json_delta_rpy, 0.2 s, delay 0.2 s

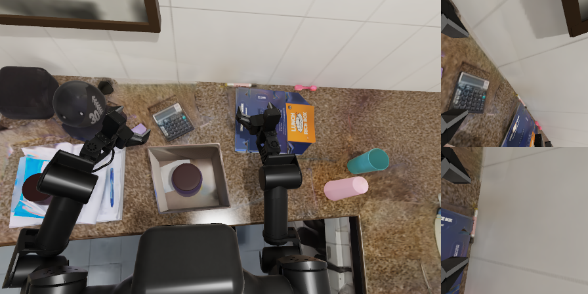R 565 -228 172, 95 15 -26, 15 -99 -1, 107. L 491 174 193, 74 -48 -47, -62 -76 -20, 107. Camera 161 -7 992, 27 -11 -96, -3 -99 11

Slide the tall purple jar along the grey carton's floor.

{"left": {"position": {"x": -17.7, "y": -13.2, "z": 4.7}, "rotation": {"roll": 4.0, "pitch": 2.1, "yaw": -6.7}}}
